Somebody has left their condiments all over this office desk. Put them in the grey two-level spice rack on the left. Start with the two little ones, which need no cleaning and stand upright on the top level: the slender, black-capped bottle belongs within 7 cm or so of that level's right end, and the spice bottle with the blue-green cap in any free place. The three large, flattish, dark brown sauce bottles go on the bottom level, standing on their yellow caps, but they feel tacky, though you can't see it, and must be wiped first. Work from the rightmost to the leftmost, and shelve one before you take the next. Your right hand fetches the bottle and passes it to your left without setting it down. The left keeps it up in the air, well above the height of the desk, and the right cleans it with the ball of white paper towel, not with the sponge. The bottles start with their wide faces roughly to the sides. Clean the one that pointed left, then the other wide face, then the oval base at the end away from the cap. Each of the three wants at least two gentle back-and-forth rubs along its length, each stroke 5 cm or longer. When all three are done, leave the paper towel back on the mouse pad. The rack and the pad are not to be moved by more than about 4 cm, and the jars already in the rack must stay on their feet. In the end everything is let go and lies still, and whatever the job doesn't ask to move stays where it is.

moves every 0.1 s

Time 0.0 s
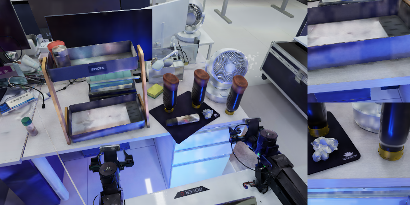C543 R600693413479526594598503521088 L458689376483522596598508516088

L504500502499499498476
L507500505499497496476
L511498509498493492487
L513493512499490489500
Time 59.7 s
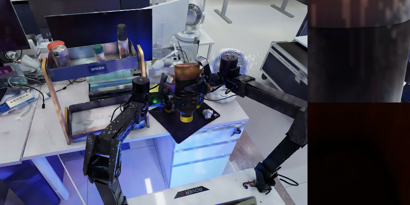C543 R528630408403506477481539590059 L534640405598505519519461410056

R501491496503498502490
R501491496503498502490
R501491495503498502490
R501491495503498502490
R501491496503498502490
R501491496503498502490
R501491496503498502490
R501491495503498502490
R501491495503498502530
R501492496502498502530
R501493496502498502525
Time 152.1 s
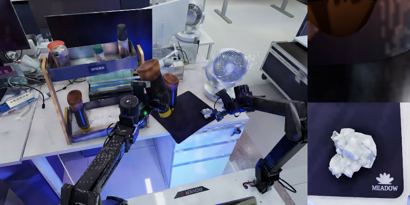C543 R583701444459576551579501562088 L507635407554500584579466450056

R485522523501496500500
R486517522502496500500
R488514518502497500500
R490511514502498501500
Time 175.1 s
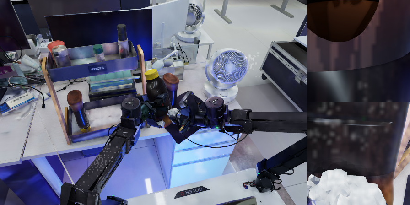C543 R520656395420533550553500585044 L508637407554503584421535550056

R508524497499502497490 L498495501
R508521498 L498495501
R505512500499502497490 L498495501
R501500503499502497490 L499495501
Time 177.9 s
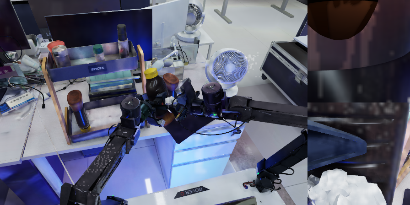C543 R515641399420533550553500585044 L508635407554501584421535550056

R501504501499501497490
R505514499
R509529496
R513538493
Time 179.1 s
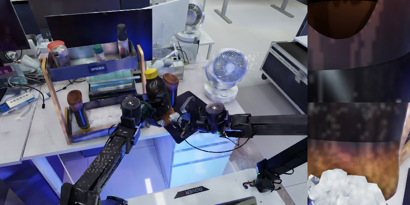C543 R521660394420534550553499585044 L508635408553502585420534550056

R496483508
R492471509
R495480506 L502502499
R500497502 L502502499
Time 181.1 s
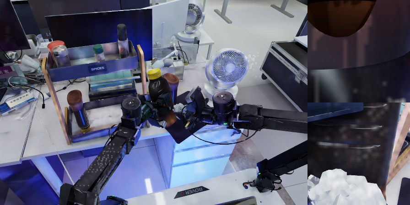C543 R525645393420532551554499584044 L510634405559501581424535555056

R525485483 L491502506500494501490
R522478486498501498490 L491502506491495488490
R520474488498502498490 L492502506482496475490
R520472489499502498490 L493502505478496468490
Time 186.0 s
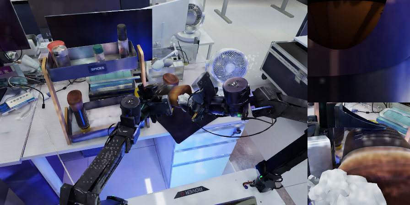C543 R525623381421534551554500584044 L507635408553501585529594481056

R506502506
R514502519
R520502529
R523502533
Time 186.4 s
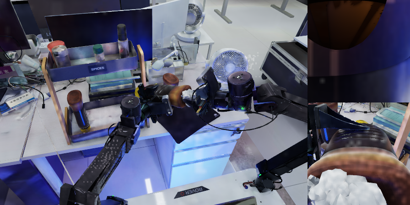C543 R530623388421534551554502584044 L507635408553501585528594481056

R522503531
R517503524
R512503516
R502503503
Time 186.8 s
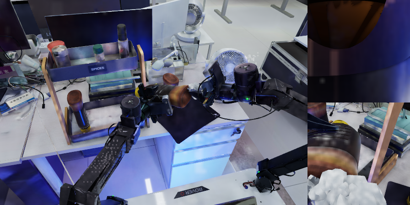C543 R536623397421534551554501584044 L507635408553501585528594481056

R496503493
R488503481
R482503472
R480502470
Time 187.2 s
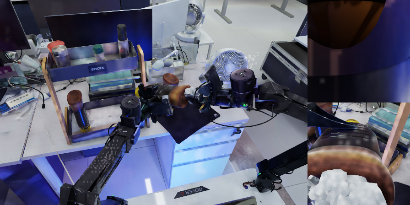C543 R531623389421534551554499584044 L507635408553501585528594481056

R480502470
R485502477
R490503484
R499503497
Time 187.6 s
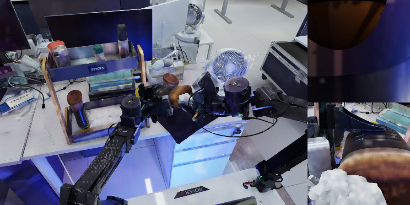C543 R526623381421534552555500584044 L507635408554501584528594481056

R505503506
R514503519
R521503529
R523502533
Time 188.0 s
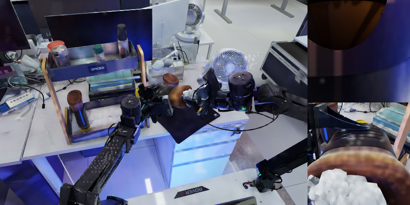C543 R531623388421534551554502584044 L507635408554501584528594481056

R522502531
R517503523
R512503516
R503503502
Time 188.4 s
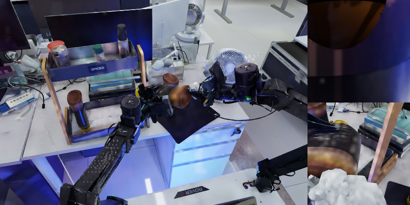C543 R536623396421534551554501584044 L507635408554501584528594481056

R497503493
R488503481
R482503473
R480503470
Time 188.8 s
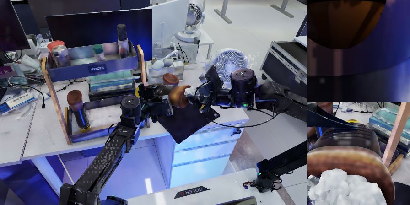C543 R531623389421534551554500584044 L507635408554501584528594481056

R481503470
R486502478
R491502485
R500501498
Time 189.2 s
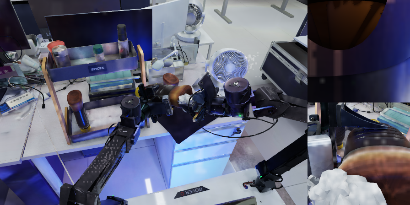C543 R526623381421534551554500584044 L507635408554501584528594481056

R506502507
R515501519
R521501529
R523501532
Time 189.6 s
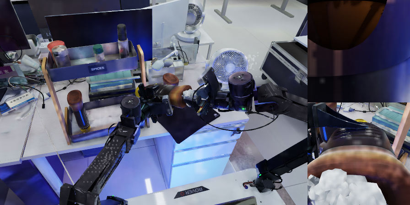C543 R531623388421534551555501584044 L507635408554501584528594481056

R521502529
R513502517
R508502511
R508502511
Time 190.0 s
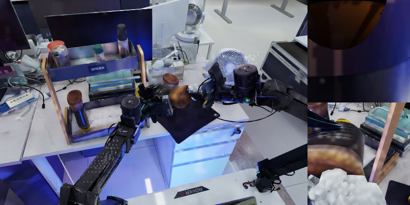C543 R536623396421534551554501584044 L507635408553501585528594481056

R503501503
R496501493
R493502488
R493501489
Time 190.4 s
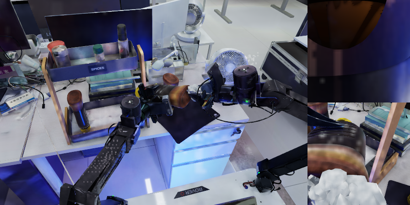C543 R535623394421535551554500584044 L507635408553501585528594481056

R493501491
R495500493
R495500493
R495500492
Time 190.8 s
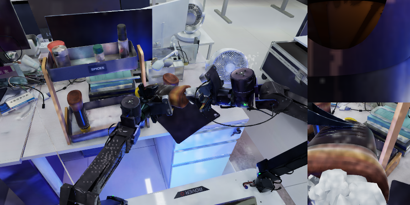C543 R532623391421535551554500584044 L507635408553501585528594481056

R496500493
R496500493
R498499496
R499500498
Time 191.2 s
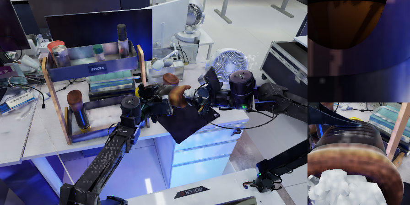C543 R531624389421535551554500584044 L507635408553501585528594481056

hold
hold
hold
hold
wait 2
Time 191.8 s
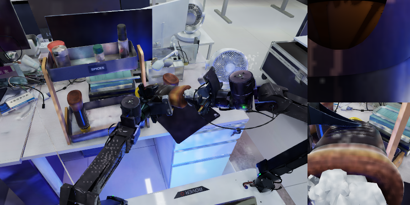C543 R531623389421535551555500584044 L507635408553501585528594481056

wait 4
R512496494
R524492487
R530502498499502498490 L493503501499497497490
R530514513498505497490 L484506504498492494490
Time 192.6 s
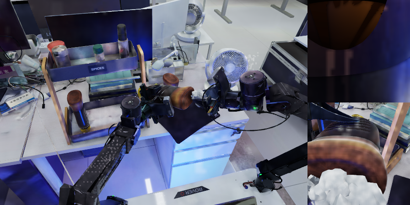C543 R539623387422536551555501583044 L509634406557499582529594481056

R525523516497504496490 L482509505497491492490
R519526517497503496490 L481514505496491491490
R515525520498502496490 L479515505496490489490
R513527523498502496490 L477514504496489488490
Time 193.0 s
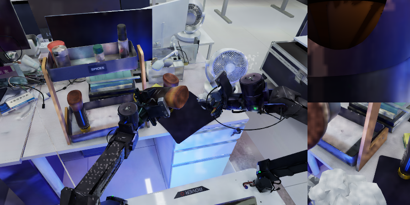C543 R546634395428544554560501580044 L504638406551495586540590482056

R508516515 L481510504497491491490
R508515515499501499490 L481510504497491491490
R510519519499502499490 L480512503497490489490
R513525523498503497490 L477514503496489488490
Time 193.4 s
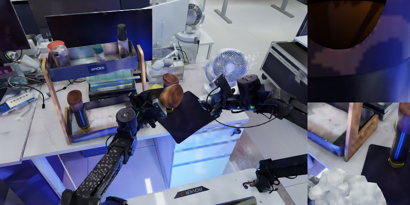C543 R550643402431548554563502578044 L500640406544491589551584483056

R509516515 L480511504496491491490
R508515514499501498490 L480511504497490490490
R509520519499502498490 L479512503497490489490
R512526523498503497490 L477515503496489488490
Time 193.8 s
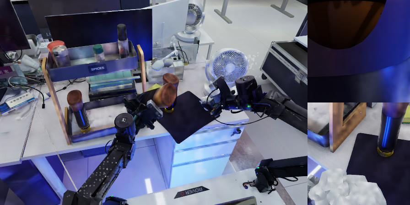C543 R554651410435553555566503575044 L495643406536489592562577485056

R508517516 L481512503497491491490
R507516515500501498490 L479511503497490490490
R509520519499501498490 L478512502497490489490
R513526523498502496490 L476514502496489487490
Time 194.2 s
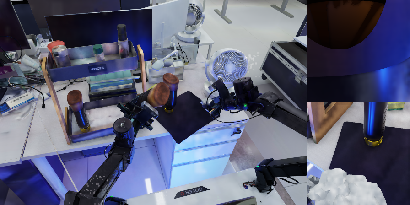C543 R558660417439557555569503572044 L490646406528487595571569489056

R508516515 L481512502497491490490
R508516515500501498490 L480512502497491490490
R509520520499502498490 L478513502497490489490
R512526524498503497490 L476516502496489488490
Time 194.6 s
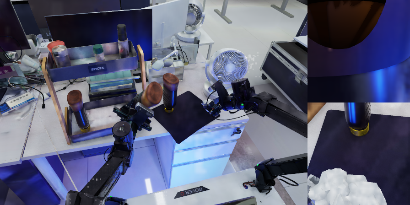C543 R562669424444561555571503570044 L485649406520486597580560492056

R508516516 L480513501497491491490
R508515515500501498490 L480513501497491491490
R510520519499502497490 L478514501497490489490
R513527523498503496490 L476516501496489488490
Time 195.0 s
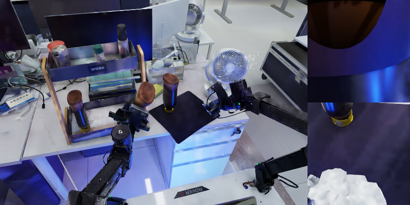C543 R566678431448565555574502567044 L480652405511486598586550497056

R508517516 L480514501496491491490
R507515516500501498490 L480515501496491491490
R509520520499501498490 L479516500497490489490
R513526523498502497490 L477518500496489488490
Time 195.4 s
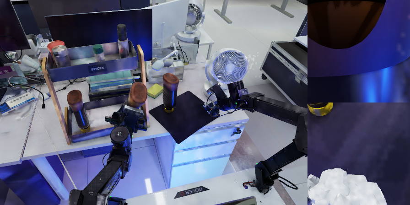C543 R570687439452569554577502564044 L475655405503487599592540503056

R509516516499501498490 L481515500497491491490
R508515516500501498490 L480514500497491491490
R509518520499502497490 L478516500497490489490
R512523525499503496490 L476518499496490488490
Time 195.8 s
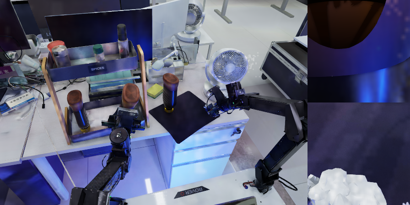C543 R573696445457573553578502562044 L470658405494489599595529509056

R509514518500502497490 L481515499496491491490
R507515517501502498490 L478517499496490489490
R505520520500502498490 L473522499495488485490
R504516514 L478521499495490488490
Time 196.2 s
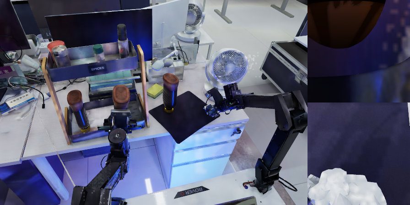C543 R576705451460576552580501560044 L464661405484492598597515517056

R501512510 L472521505495489489490
R498514511 L466522512495490488490
R498514509 L470518511496491489490
R498511507 L472510515498493493490
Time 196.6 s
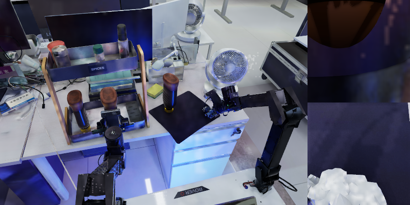C543 R575710455461576552581501559044 L455668409474501597597503526056

R497510506 L473507523500496497490
R497513505 L471509527500497498490
R499507503 L479507515500496499490
R500502502 L480507516500496500490
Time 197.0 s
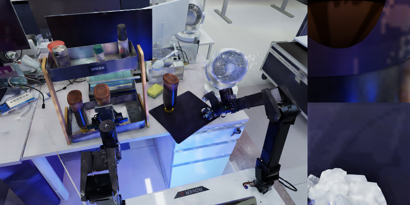C543 R574714456461575553580500560044 L447670418473501596596501527056

R501498501 L478509523500497500490
L476514528
L478521526498496499490
L482525525498496500490
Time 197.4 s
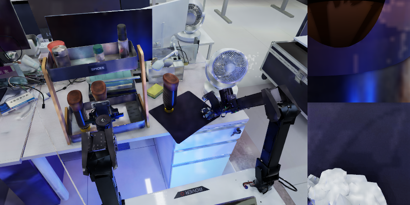C543 R574714456461575553580500560044 L441676429473503596596501527056

L486523518499497500490
L489523511499497500490
L490522508499497500490
L491515503499496500490
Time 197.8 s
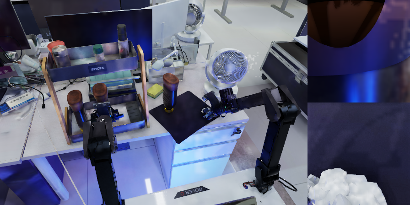C543 R574714456461575553580500559044 L440684435475505597597501525056

L492515500498496500490
L491515498499496500490
L491518498498496500490
L492515497498496499490
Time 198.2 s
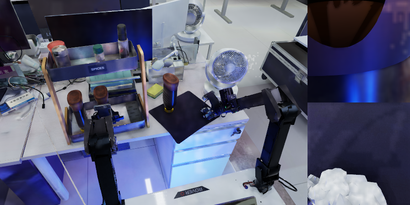C543 R574714456461575553580500559044 L440689436475505597597501525056

L492512497498496500490
L492512497498496500490
L492515497497496500490
L492517496496496499490
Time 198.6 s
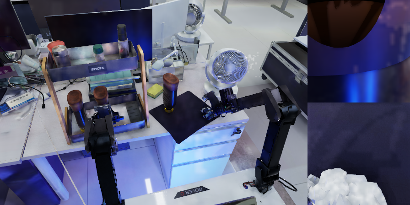C543 R574714456461575553580500559044 L440689436475503597597500525056

L492520496495496499490
L493522496494496499490
L493522495494496499490
L492522494493496498490
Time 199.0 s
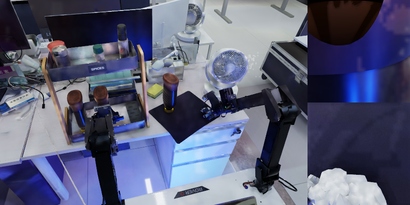C543 R574714456461575553580500559044 L440689437475500597597500525056

L492522494492496498490
L493522494492496498490
L493522494492496498490
L493522494492496498490
L493522494492496498490
L493522494492496498490
L493521494492496499490
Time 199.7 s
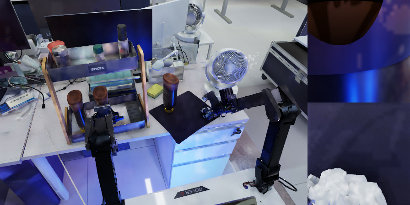C543 R574714456461575553580500559044 L440689437475500597597500525056

L494520495493496499490
L494519495493497499490
L494519495493497499490
L494519495493497499490
L494519495493497499490
L495519495493497499490
L494519495493497499490
L494519495493497499490
L495519495493497499490
L495519495493497499490
L494519495492497499490
L494519495492497499490
L495520495492497499490
L495520496493497499490
L495519496493497499490
L495519495493497499490
R500500500500500500540 L495520495492497499533
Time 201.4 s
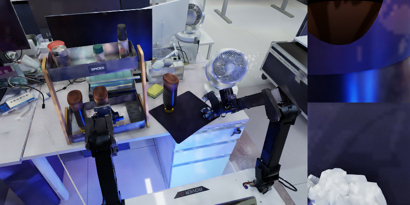C543 R574714456461575553580500559047 L439689436474500597597500526059

R500500500500500500540 L495519496493497499533
R500500500500500500538 L495518496493497499527
R500500500500500500518 L499512497495499500508
R500501500500500500505 L500511498496500500500
